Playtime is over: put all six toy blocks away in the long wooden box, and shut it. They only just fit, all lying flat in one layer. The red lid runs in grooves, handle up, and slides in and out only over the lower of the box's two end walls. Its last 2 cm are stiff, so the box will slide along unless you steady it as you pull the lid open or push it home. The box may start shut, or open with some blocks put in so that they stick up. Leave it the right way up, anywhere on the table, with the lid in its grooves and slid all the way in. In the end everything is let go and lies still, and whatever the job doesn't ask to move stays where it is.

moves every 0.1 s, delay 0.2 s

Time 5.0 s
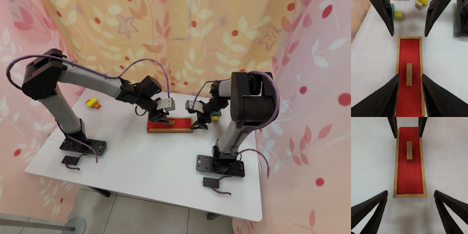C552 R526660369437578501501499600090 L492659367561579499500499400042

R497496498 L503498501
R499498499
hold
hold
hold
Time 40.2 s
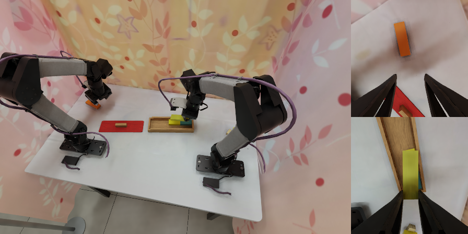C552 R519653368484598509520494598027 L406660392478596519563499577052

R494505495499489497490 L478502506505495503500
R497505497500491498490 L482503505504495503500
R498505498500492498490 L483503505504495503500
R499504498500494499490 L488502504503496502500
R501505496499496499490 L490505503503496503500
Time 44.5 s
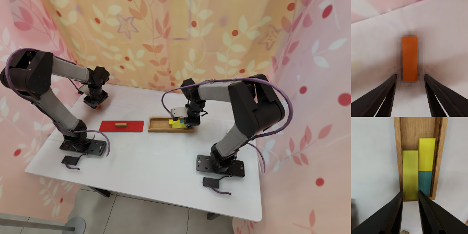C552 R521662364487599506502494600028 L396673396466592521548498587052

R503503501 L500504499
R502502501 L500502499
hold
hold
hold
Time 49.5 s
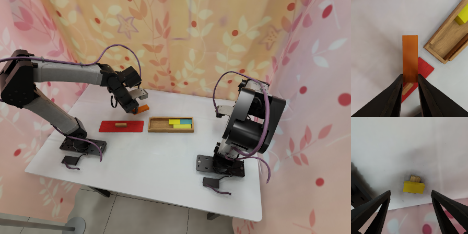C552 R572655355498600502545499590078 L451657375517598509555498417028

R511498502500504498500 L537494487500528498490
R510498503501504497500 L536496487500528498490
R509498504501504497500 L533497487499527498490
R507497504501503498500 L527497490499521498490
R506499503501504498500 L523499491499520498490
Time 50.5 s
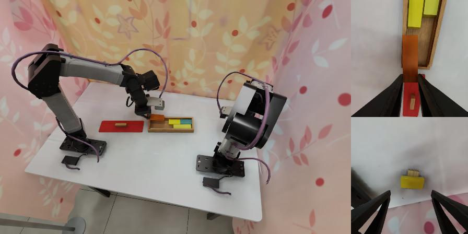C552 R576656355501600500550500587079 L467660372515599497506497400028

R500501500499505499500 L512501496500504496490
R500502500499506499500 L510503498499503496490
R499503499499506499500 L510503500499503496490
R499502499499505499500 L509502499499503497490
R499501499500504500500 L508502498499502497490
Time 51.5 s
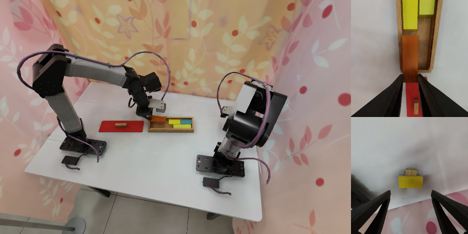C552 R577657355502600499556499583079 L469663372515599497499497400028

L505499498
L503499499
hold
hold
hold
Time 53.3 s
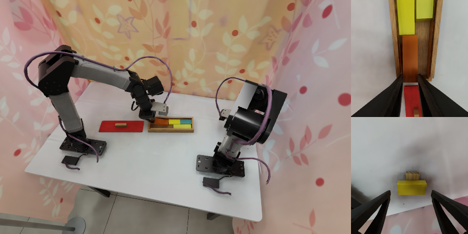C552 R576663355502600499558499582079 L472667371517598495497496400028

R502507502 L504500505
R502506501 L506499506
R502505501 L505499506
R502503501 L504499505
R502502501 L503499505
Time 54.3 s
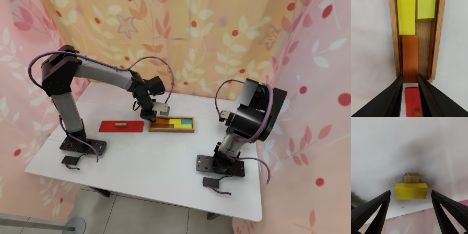C552 R577665355502600499558499582079 L473668372517598495497496400028

L501499502
L501499501
hold
hold
hold
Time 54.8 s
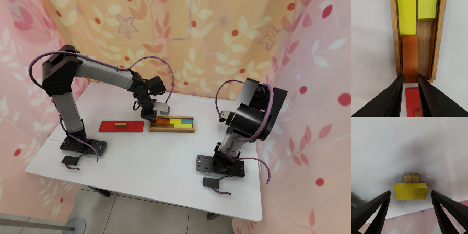C552 R577665355502600499557499582079 L473668373517599496497496400028

hold
hold
hold
R500500500500500500468 L500499499499500499515
R500500500499500500468 L500499499499500499515
R500500500499500500480 L500493499499500499512
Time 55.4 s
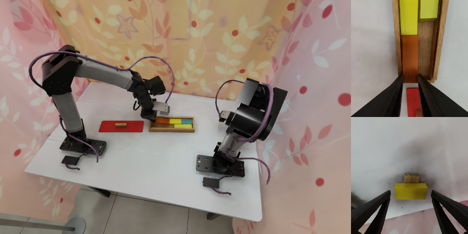C552 R577665355502600500557499582067 L473668373517599497497497400030

R500500500500500500490 L498487497
R500500500500500500490 L494483497499500499500
R500500500500500500490 L489480496499500498500
R498488500500501500490 L481481494498500497500
R495476501500503500490 L475486494498500496500
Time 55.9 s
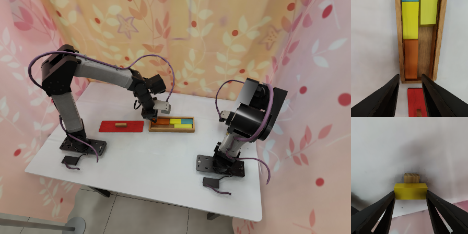C552 R577665355502600499557499582058 L475665374519598498497498400042

R483471503500507500490 L469494493497500498500
R473471507502511499490 L469499492498501498500
R462480505501515500490 L473499493498502496500
R459487503500518501490 L474499493499502495500
R460492504500521501490 L476498494499502494500
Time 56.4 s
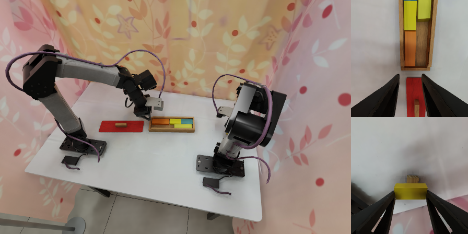C552 R571659357502600500559499581058 L467661373524597498499498400042

R460494506501522501490 L477498494499502494500
R460494507502523501490 L477499494499502494500
R460494507502523501490 L477500494499502494500
R460494508503524501490 L477501493499503494500
R460494510503524501490 L477501493499503494500
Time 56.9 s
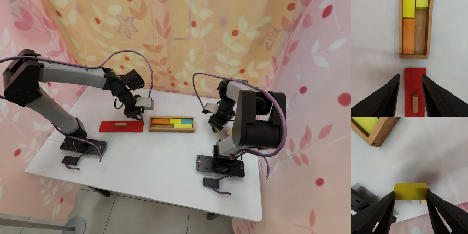C552 R554658358501600497570501571058 L458660372531595498500498400042

R460494513504524501490 L477501493499503494500
R459494515504524501490 L477501492499503494500
R458494516505524501490 L478501492499503494500
R458493517505523501490 L478502491499504494500
R457493517506523501490 L478503491499504494500
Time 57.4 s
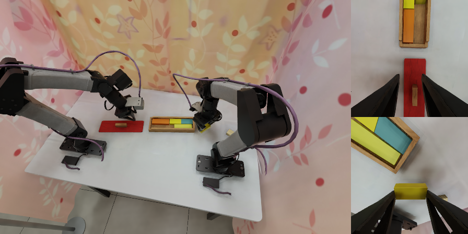C552 R536658358502600496584501555058 L449660371539592499501498400042

R457493518506523501490 L477504489499504494500
R457494518506522501490 L478504488498504494500
R457494518506522501490 L480505487497504495500
R457494517506522502490 L482506487497504495500
R456494517506521502490 L484507486497505495500
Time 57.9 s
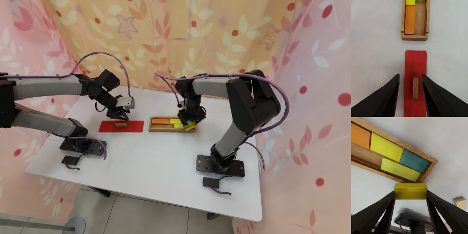C552 R521658360502600496592500539058 L442660371545589501502500400042

R456494516506521502490 L485507485497505494500
R456494516506520501490 L488507486497505494500
R470494514505516501490 L492506486497504496500
R473496513506515501490 L494506486497504496500
R476497512505515501490 L495506487497504495500
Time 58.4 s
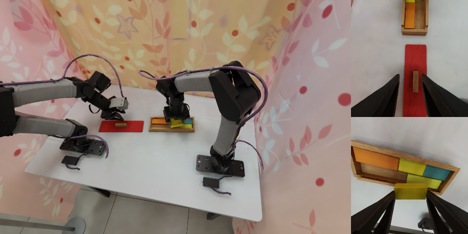C552 R505658362501600497598499521058 L436662371551586501502500400042

R476498512505513500490 L494507488496503496500
R478501512505513500490 L496507488497503495500
R483502511506513501490 L498507488497503495500
R486503511506512501490 L498507489497503495500
R489500511506509501490 L499504491498503496500
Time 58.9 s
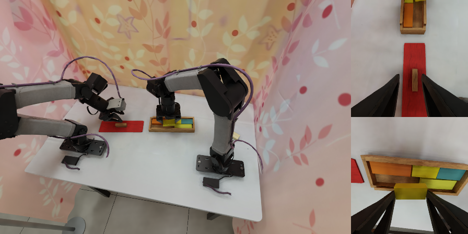C552 R497659363501600497600499507058 L435663370554584500501500400042

R491501511506506500490 L500504492498503495500
R493501511506504501490 L501505491498502495500
R493503510506503501490 L500507491498502495500
R494502510506502501490 L501506491498502496500
R496503506505502500490 L501505492498502495500
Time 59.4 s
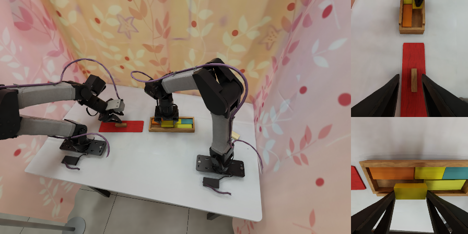C552 R494661364501600497600499499058 L434665369557582499500499400042

R498504503505502499490 L501505492498502494500
R499503502504501499490 L500505492498502494500
R499502503504501499490 L500504491498502496500
R499500505504501499490 L501503491498502497500
R499500505504501499490 L501503491497502497500
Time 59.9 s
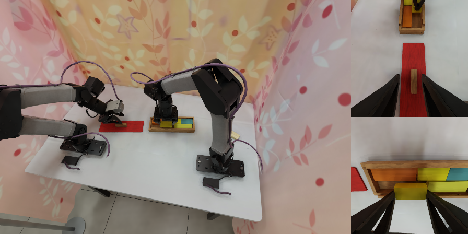C552 R494663364500600498600500498058 L434665369560580500501500400042

R500500505504501499490 L501503491497502498500
R500500505504501499490 L500502492498501498500
R500500504504501499490 L500501495
R500500503 L500501496
hold
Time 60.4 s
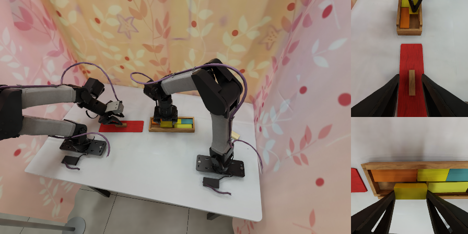C552 R493663364501600500600499498058 L435666367562578498499498400042

hold
hold
hold
hold
R499500495 L499505500
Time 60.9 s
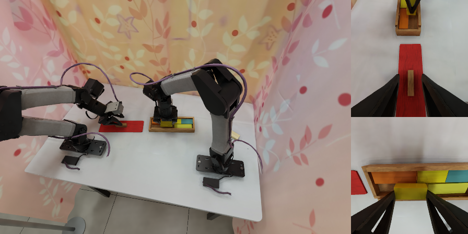C552 R493663365501600502600499497058 L435666367563578498499498400042

R499500491500499501490 L499509500
R498500492 L500512500
R498497496 L501511503501501500500
R497497500501500503490 L501509505
R497500500501500503490 L502507506
R497502500 L502507505
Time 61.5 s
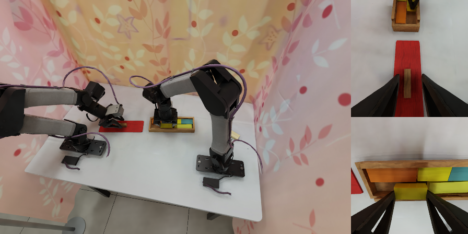C552 R494665363502600502600498498058 L434670366562578496499495400042

R497503500 L502506505
R498501500 L501506505
R499500500 L501505505
R503498500 L501504504
R506497500 L501503504
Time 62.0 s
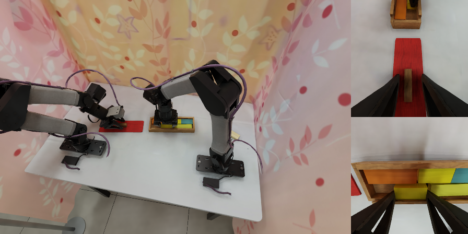C552 R494666363501600503600499498058 L434673366562578496498496400042

R508496500 L501503504
R509495500 L501503504
R510494500 L501503503
R509494500 L501502503
R506494500 L501501503
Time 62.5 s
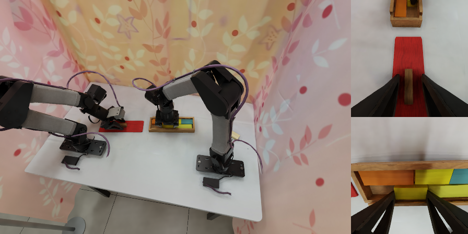C552 R495667363501600503600499497058 L434674366562578496498496400042

R503494500 L501501503
R502495500 L501501503
R502495500 L501501502
R502495500
R502495500
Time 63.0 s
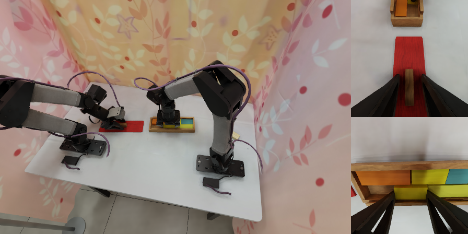C552 R497667363501600503600499497058 L435675367562578497498497400042

R502495500
R501497499
R500498498
R499500499
hold
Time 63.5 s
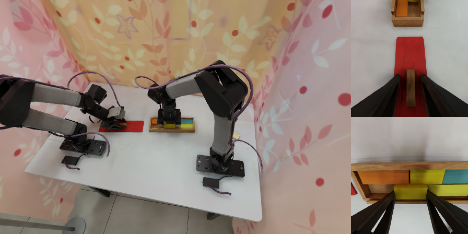C552 R498666363500600503600500498058 L435675367562578497498498400042

hold
hold
R499500500500500500515
R499500500500500500515
R503489500500501500512
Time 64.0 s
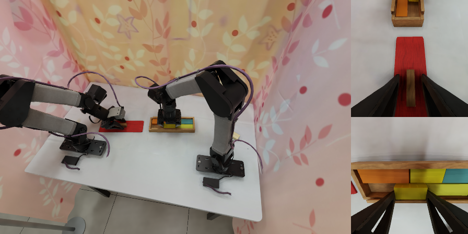C552 R498666363500600502600500499059 L435675367562578497498498400042

R506478499500502500500
R518475498500504500500
R528477499500507500500
R537486497500508500505
R543495492498508498505
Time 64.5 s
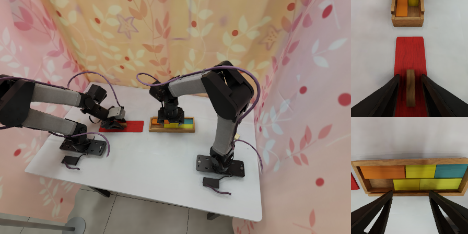C552 R501661363499600503600501496070 L435675367562578497498498400042

R544500490497507498500
R541500492498506499500
R540500494498506499500
R539500494499506499500
R539500494499505499505
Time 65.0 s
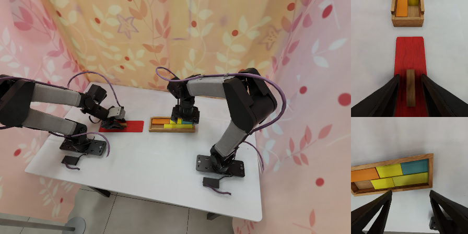C552 R518658361500600502598501483073 L435675367562578497498498400042

R540500493498505499505
R540499493498505500505
R539500493498505500500
R539500491498504500500
R539500491498503499500
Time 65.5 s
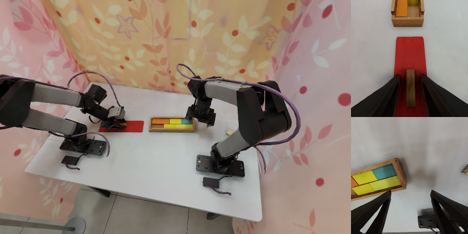C552 R535657360500600502595501470076 L435675367562578497498498400042

R539500492498503500500
R539500492497503500500
R538501492497503500505
R537501492497502500500
R537501492498502500500
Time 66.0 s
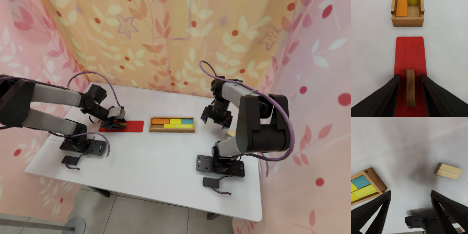C552 R554656358501600501590500457078 L435675367562578497498498400042

R537500493498502501500
R524500496
R521501498499498501500
R519501500499499501500
R520501501
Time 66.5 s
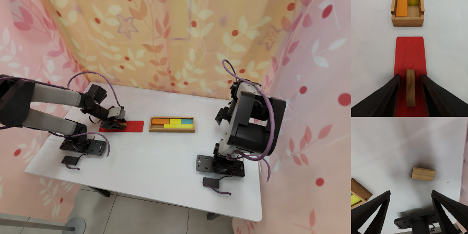C552 R567657354501600499587499451079 L435675367562578497498498400042

R519501504500502500500
R516501506501502500500
R515501507
R512500507502501500500
R510502508502502500500
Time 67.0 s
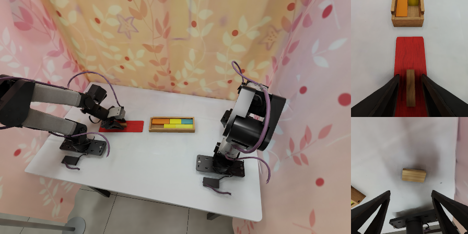C552 R573658352499600496584499446080 L435675367562578497498498400042

R508503508502503500500
R508505508501504500500
R506507507501506500500
R504508506501508500500
R503506506501507500500
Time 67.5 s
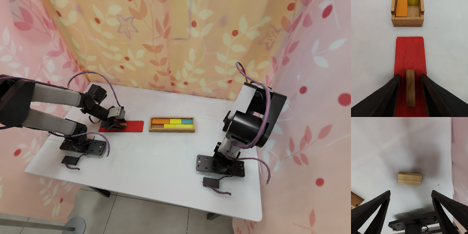C552 R575659353499600496583499444080 L435675367562578497498498400042

R502506504500505501500
R501505502500504501500
R501504502500503501500
R500503502
R500503502
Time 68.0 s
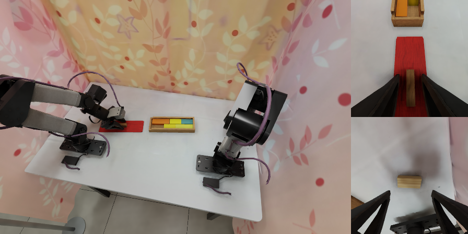C552 R576660354500600497581499441080 L435675367562578497498498400042

R500503501
R500502500
R500501500
hold
hold
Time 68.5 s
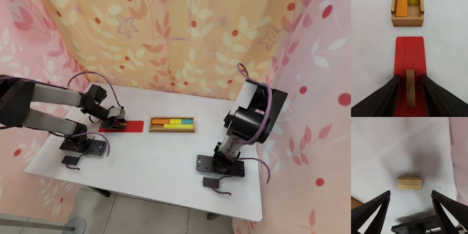C552 R577661354499600498579499439080 L435675367562578497498498400042

R498507499499501500500
R497512499499502500500
R496512499
R498510500500502499500
R499508503
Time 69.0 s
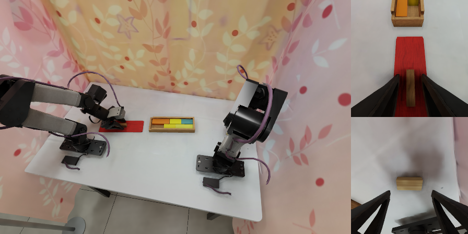C552 R576664353498600496578499437080 L435675367562578497498498400042

R500508503501501499500
R500508502
R501508502
R501505502
R501505503
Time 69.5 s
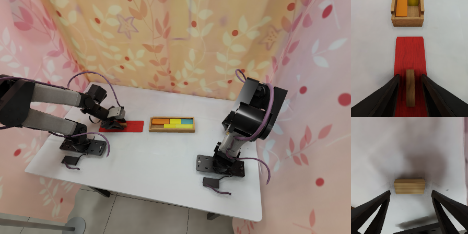C552 R575667353498600496576499435080 L435675367562578497498498400042

R501505503
R500504502
R500502501
hold
hold
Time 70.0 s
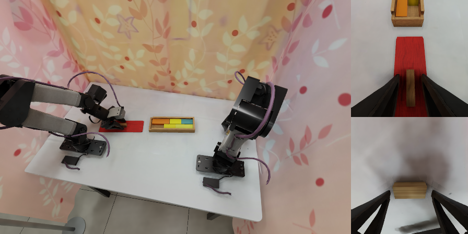C552 R575669353498600497576499435080 L435675367562578497498498400042

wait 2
R500500501500499499468
R500500501500499499468
R500499500500500499480
R500499500500500500490
R500499500500500500490
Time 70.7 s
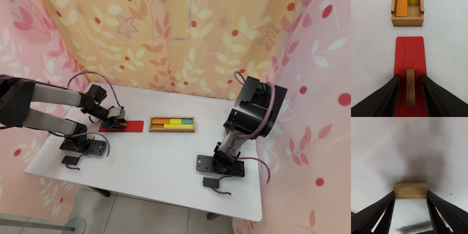C552 R575669353498600497577499436058 L435675367562578497498498400042

R501499500500500500490
R500487500501499500490
R499474501501498500490
R491464503502495500490
R484460505502493500490
R470470503501492502490
R462479499499493503490
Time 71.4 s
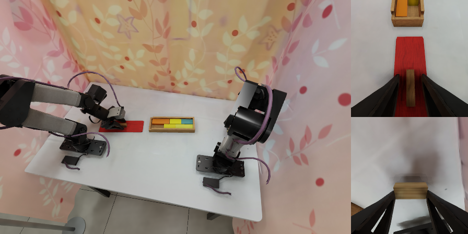C552 R574661355500600500579500439058 L435675367562578497498498400042

R458487500499494504490
R458491502500495504490
R459493504501497504490
R459495505501497503490
R459496506502498503490
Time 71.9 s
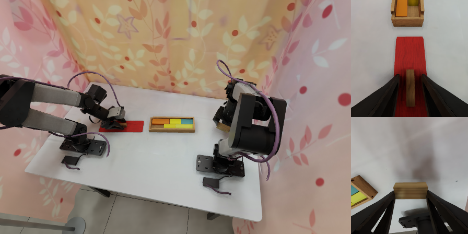C552 R558657356498600500588502452058 L435675367562578497498498400042

R459496506502498503490
R459496508502498503490
R459496509502498503490
R458495512503498504490
R458495514504498504490
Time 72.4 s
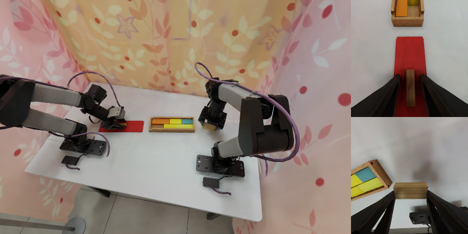C552 R543657356496600499592503461058 L435675367562578497498498400042

R457494515504498504490
R457495515504497504490
R456495515504497504490
R456495515504496504490
R455495515503496504490
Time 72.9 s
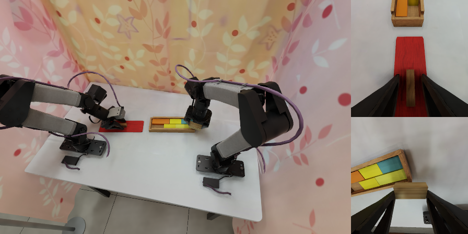C552 R527657357494600500595505470058 L435675367562578497498498400042

R455494515503496505490
R454495514503496505490
R454495513503495505490
R454495512503494504490
R454495512503494504490
